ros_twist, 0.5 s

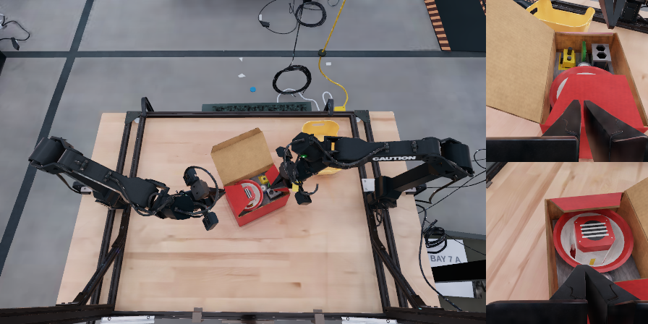R -4 -82 188, -24 72 -66, 95 31 -1, 0. L -27 77 198, 39 -78 -49, -89 -45 0, 3. Camera -299 -2 1032, 41 2 -91, 0 -100 -2

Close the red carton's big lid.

right_twist: {linear: {x: -0.136, y: 0.029, z: 0.016}, angular: {x: -0.04, y: 0.00, z: -0.64}}
right_gripper: {position: 0.000}
left_twist: {linear: {x: 0.055, y: 0.078, z: 0.060}, angular: {x: -0.59, y: -0.06, z: 0.02}}
left_gripper: {position: 0.013}
